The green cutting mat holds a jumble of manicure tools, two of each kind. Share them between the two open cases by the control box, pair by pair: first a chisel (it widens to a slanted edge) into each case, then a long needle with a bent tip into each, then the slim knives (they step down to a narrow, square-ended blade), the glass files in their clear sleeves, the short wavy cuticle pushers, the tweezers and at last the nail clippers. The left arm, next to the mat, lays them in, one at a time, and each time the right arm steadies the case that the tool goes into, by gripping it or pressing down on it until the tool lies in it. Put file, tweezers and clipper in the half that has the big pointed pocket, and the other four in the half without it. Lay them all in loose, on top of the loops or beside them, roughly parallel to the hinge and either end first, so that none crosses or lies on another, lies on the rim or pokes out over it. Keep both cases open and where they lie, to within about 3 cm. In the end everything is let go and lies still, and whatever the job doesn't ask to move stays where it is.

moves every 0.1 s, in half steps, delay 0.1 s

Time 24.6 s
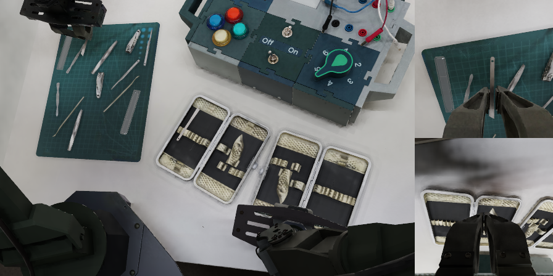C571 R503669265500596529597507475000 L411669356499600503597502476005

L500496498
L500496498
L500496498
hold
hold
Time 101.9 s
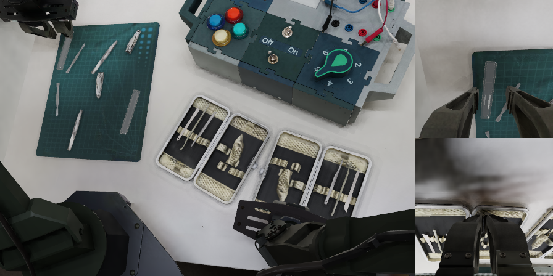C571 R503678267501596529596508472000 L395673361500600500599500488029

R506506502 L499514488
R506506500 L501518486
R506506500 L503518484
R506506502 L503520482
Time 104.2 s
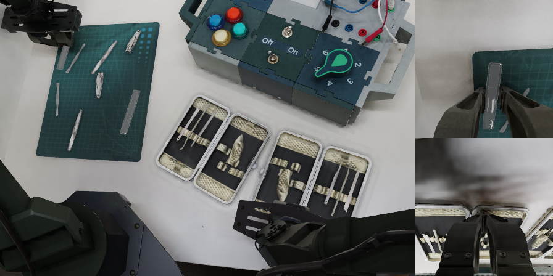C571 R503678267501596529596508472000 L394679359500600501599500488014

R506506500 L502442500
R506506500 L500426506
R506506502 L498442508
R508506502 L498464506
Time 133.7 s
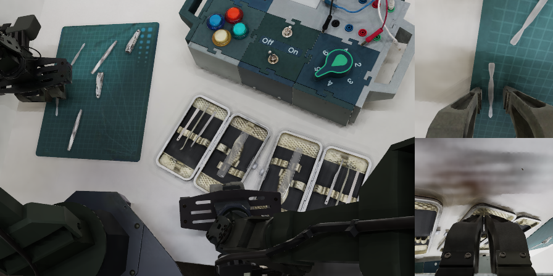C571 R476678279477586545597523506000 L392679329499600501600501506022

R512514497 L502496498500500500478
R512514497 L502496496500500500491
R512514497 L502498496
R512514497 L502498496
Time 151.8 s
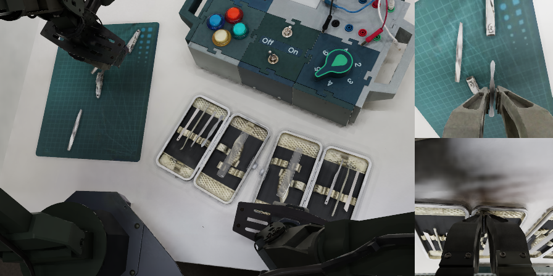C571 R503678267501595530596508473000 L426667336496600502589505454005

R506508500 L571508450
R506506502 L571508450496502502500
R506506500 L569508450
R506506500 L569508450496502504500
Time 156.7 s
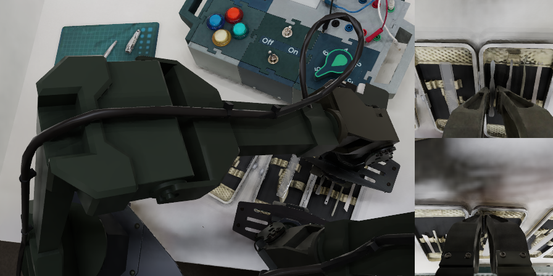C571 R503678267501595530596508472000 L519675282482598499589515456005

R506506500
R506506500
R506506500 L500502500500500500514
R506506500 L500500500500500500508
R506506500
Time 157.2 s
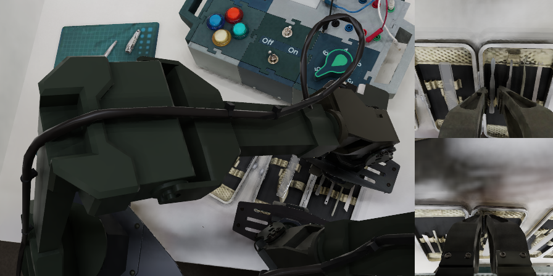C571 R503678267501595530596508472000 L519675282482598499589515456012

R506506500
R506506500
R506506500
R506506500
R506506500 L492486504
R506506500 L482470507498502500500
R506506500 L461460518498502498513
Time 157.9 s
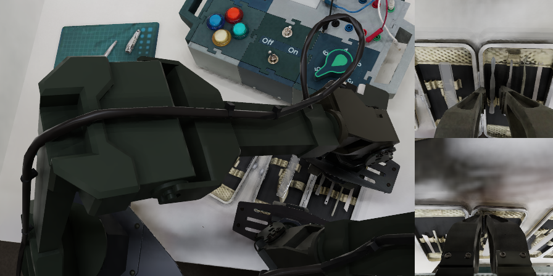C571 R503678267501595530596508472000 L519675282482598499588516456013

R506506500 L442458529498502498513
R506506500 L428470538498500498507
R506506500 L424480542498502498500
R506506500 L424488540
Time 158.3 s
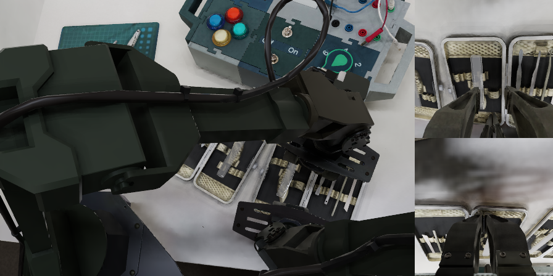C571 R503678267501595530596508472000 L510670286483598498588514454025

R506506500 L422490541498502496500
R506506500 L420494541
R506506500 L422494543498502498500
R506506500 L422496543
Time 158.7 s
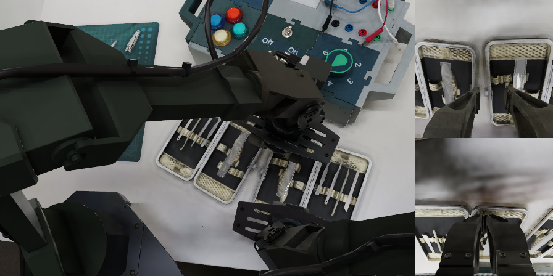C571 R503678267501595530596508472000 L497669294484599497587512452025

R506506500 L422496541498502498500
R506506500 L422496541
R506506500 L422498541498502498500
R506506500 L422498541
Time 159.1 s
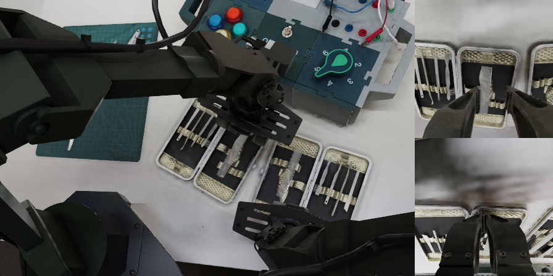C571 R503678267501595530596508472000 L486668300485599496586511451025

R506506500 L422498543498502498500
R506506500 L424498542
R506506500 L424500540498502498500
R506506500 L424500540
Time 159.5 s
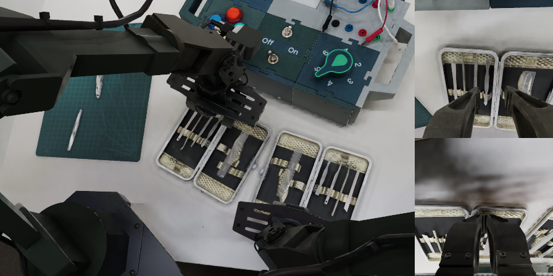C571 R503678267501595530596508472000 L474668309486599495586509449025

R506506500 L424498542498502498500
R506506500 L426498542
R506506500 L426498542496502498500
R506506500 L430498544
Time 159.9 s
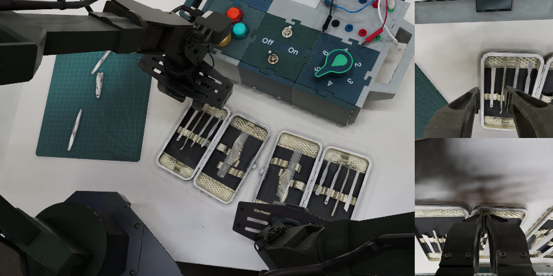C571 R503678267501595530596508472000 L463668316487599495584508447025

R506506500 L433498548
R506506500 L433500548498500498500
R506506500 L433502550
R506506500 L433504548496502498500
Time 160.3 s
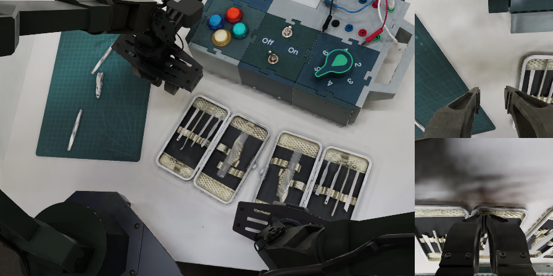C571 R503678267501595530596508472000 L450668326489599494584506446025

R506506500 L433502550
R506506500 L435502550
R506506500 L435502550498500498500
R506506500 L435504550496502498500
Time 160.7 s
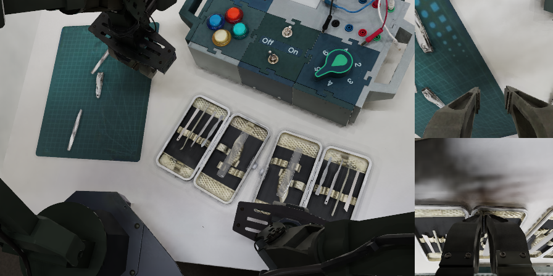C571 R503678267501595530596508472000 L440668335489599493582505444025

R506506500 L435504552
R506506500 L441502549498500498500
R506506500 L445502545498500496500
R506506500 L450504543498502496500
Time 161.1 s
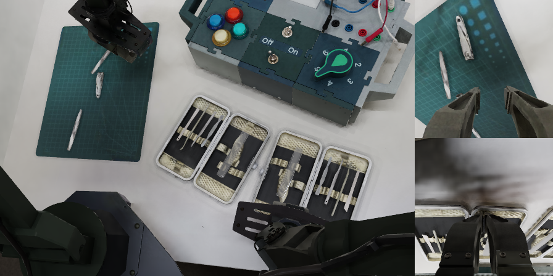C571 R503678267501595530596508472000 L431668343490599492582504442025

R506506500 L454506539
R506506500 L469504524
R506506500 L471504520498500498500
R506506500 L471506520
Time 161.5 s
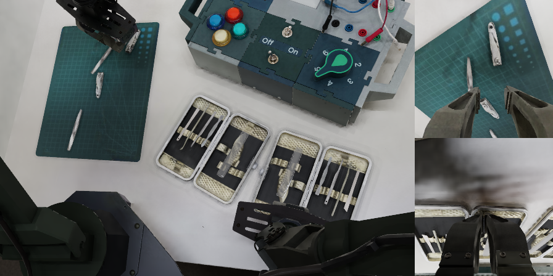C571 R503678267501595530596508472000 L425669350491599491581502441025

R506506500 L475506517
R506506500 L477508515498500498500
R506506500 L479508513
R506506500 L479508513498502496500
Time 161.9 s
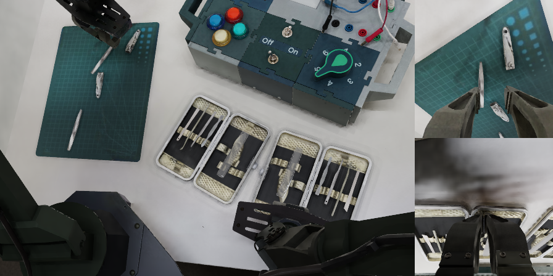C571 R503678267501595530596508472000 L422670352491599491580502440025

R506506500 L482504507
R506506500 L484504507
R506506500 L486508507
R506506500 L484508507
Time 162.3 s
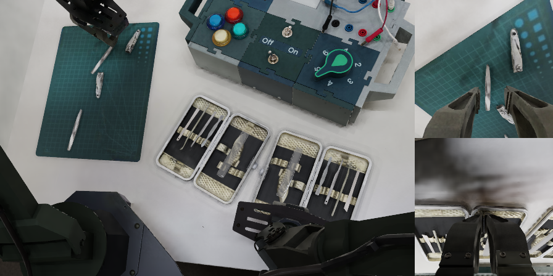C571 R503678267501595530596508472000 L421671354492599490580500439025

R506506500 L486508505
R506506500 L486508503
R506506500 L488506503
R506506500 L488502503
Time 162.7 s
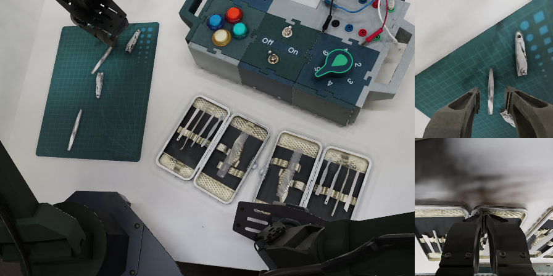C571 R503678267501595530596508472000 L420673355492599489580500439025

R506506500 L490498503
R506506502 L490498503
R506506500 L492500500
R506506500 L496500500
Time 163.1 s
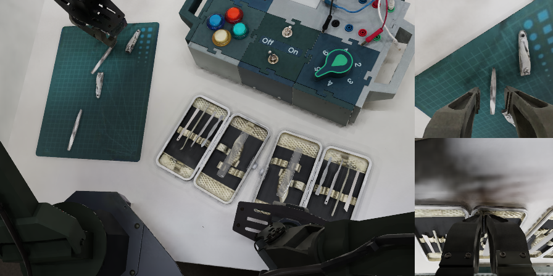C571 R503678267501595530596508472000 L419673355492599490580500440025

R506506500
R506506500
R506506500
R506506500
R506506500 L500504498
R506506500 L500510496
R506506500 L500514492
R506506500 L499516490
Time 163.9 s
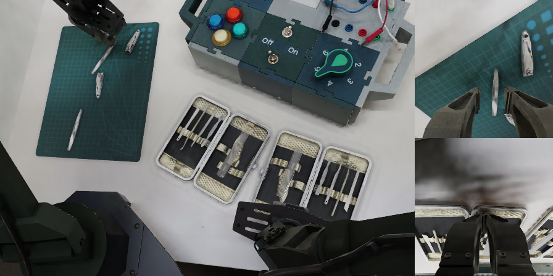C571 R503678267501595530596508472000 L419674355493599491580500440025

R506506500 L501520484
R506506500 L501518482
R506506500 L501518480
R506506500 L501520482
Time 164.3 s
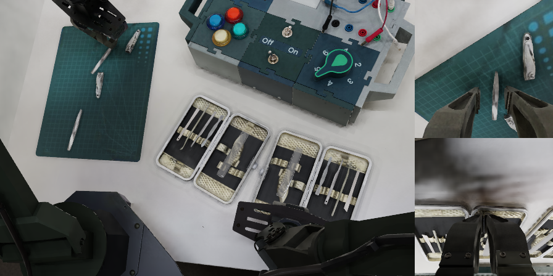C571 R503678267501595530596508472000 L419676355493599491580501440025

R506506500 L499518482
R506506500 L501520480
R506506500 L501520480
R506506500 L501518482
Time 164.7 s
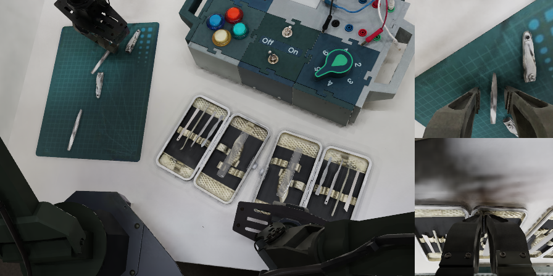C571 R503678267501595530596508472000 L419678354493599491579501439025

R506506500 L501518482
R506506500 L503520480
R506506500 L500500500500500500500
R506506500
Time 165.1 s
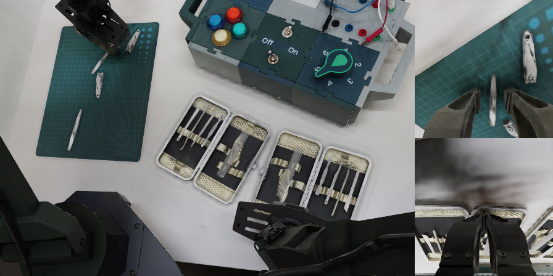C571 R503678267501595530596508472000 L419679353493599492579501439025

R506506500 L500502496
R506506500
R506506500 L500502498500500500475
R506506500 L500504498500500500475
R506506500 L500504498500500500487
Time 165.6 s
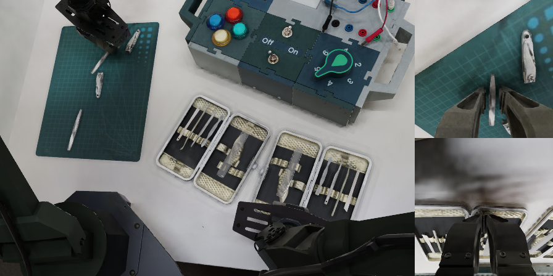C571 R503678267501595530596508472000 L419679353493599492579501439006

R506506500 L500502498500500500495
R506506500 L500502498500500500495
R506506500 L500504498500500500495
R506506500 L500482498500500500507
R506506502 L500462498
R506506500 L500442498
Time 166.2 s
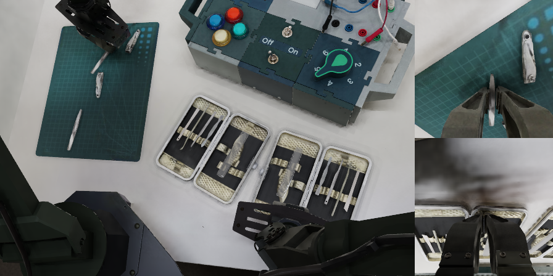C571 R503678267501595530596508472000 L419678353493599490579500439006

R506506502 L502426502
R506506500 L500442504
R506506500 L500464504
R506506502 L500480502
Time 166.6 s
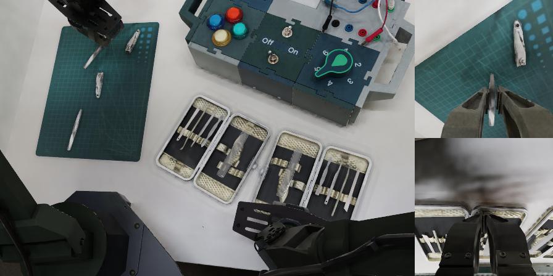C571 R503678267501595530596508472000 L419671352493599490579500439006

R506506500 L502482504
R506506500 L502482506
R506506500 L502488504
R506506500 L502492502
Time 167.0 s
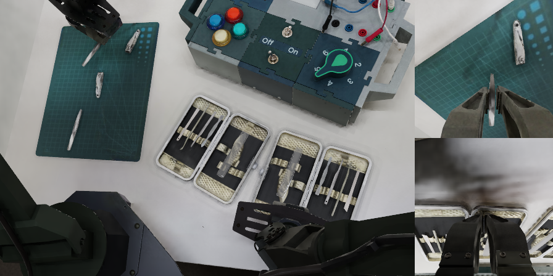C571 R503678267501595530596508472000 L419669353493599491580500439006

R506506502
R506506500
R506506502
R506506500
R506506500 L513500485
R506506502 L524500473500498500500
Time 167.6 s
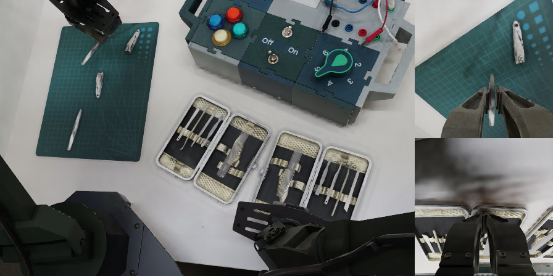C571 R503678267501595530596508472000 L419668353493599491580500439006

R506506500 L539500454500496500500
R506506502 L553502445
R506506500 L559502439500496500500
R506506500 L559502439
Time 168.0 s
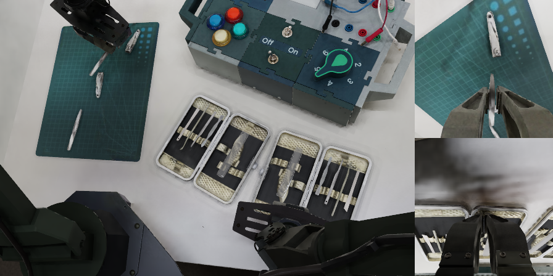C571 R503678267501595530596508472000 L425668345493599492581501441006

R506506500 L556504437498496500500
R506506500 L557504439
R506506500 L556506437498494500500
R506506500 L556508435
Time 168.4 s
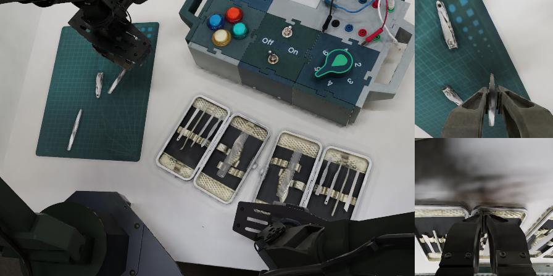C571 R503678267501595530596508472000 L436667334493599492582501443006

R506506500 L556508437498496500500
R506506502 L558508437
R506506500 L558506437498496500500
R506506500 L558506437
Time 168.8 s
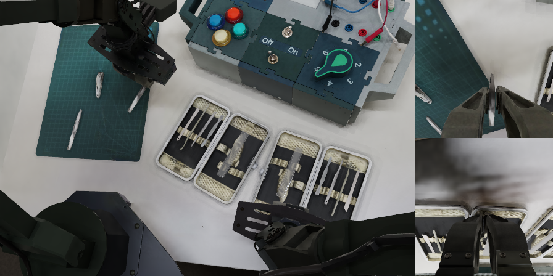C571 R503678267501595530596508472000 L445667325494599492584501445006

R506506502 L558508437496496502500
R506506502 L558508437
R506506500 L559508439496498502500
R506506500 L557508439498496500500
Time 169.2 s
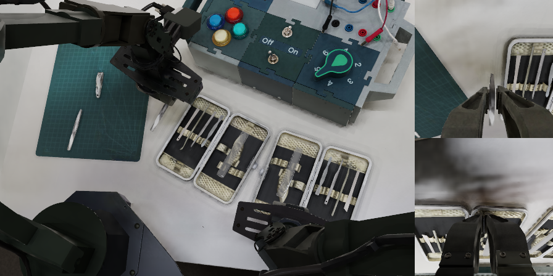C571 R503678267501595530596508472000 L457667315494599491585501447006

R506506500 L557508439
R506506502 L559508439498496502500
R506506500 L559508439
R506506500 L559508441496498502500
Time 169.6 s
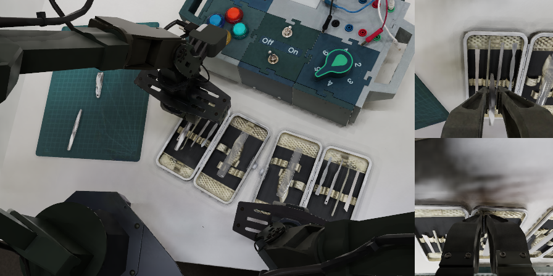C571 R503678267501595530596508472000 L467667307494599491586501450006

R506506502 L559508443
R506506500 L559508445496496502500
R506506500 L563508448
R506506502 L565508452498496502500
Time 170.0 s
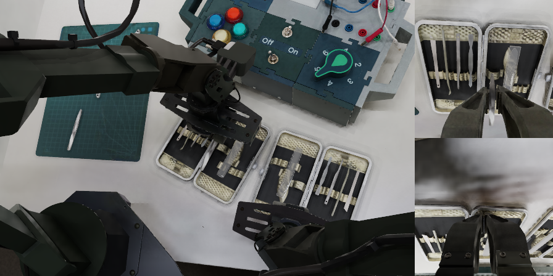C571 R503678267501595530596508472000 L477667297495599491587500452006

R506506502 L562512456
R506506502 L558514461496496504500
R506506500 L552518467496496504500
R506506500 L548522469496496504500
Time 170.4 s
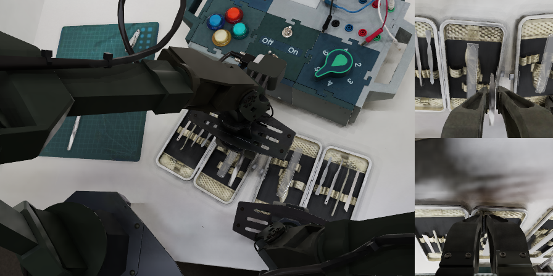C571 R503678267501595530596508472000 L489667291496599490589499454006

R506506500 L543526474
R506506502 L537528478498496504500
R506506502 L523524485
R506506502 L519524489
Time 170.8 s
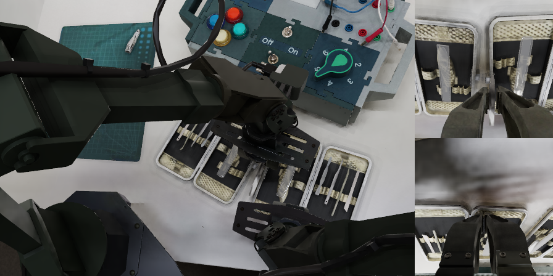C571 R503678267501595530596508472000 L496669287495599490590500456006

R506506500 L516526491
R506506500 L515526489498498504500
R506506502 L510520491
R506506502 L508520492
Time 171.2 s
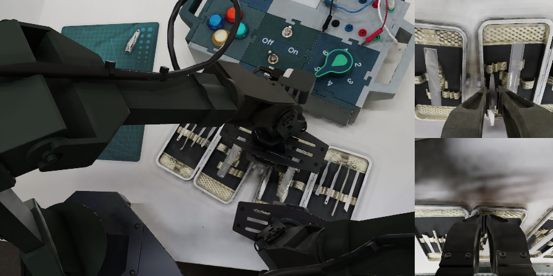C571 R503678267501595530596508472000 L499671286495599489590500457006

R506506500 L508524494498498502500
R506506500 L508526494
R506506500 L504526494
R506506502 L502524494
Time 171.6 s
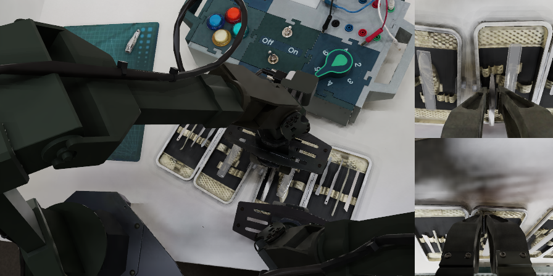C571 R503678267500595530596508472000 L500673286496599489591499458006

R506506502 L502518494
R506506502 L500516492
R506506500 L500514494
R506506500 L500514494
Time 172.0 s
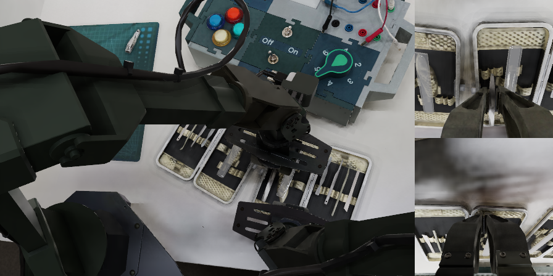C571 R503678267500595530596508472000 L500674286496599489591499458006

R506506500 L500514494
R506506500 L502510496
R506506502 L500506498
R506506502
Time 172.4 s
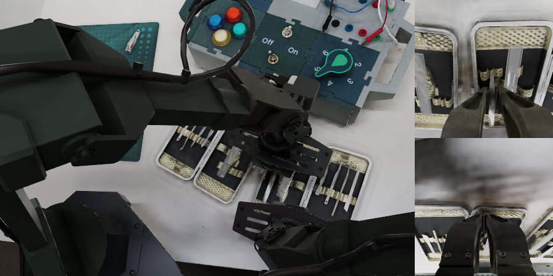C571 R503678267500595530596508472000 L500675285495599489590500457006

R506506500
R506506502
R506506502
R506506502 L500500498500500500514
R506506500 L500500498500500500508
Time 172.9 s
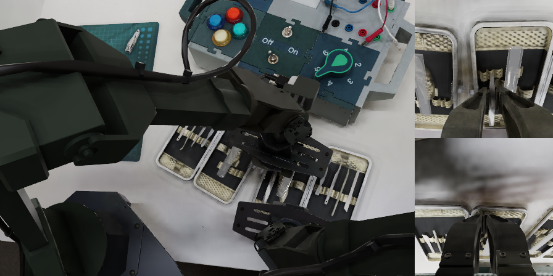C571 R503678267500595530596508472000 L500675285495599489590500457008

R506506502
R506506502
R506506500
R506506502
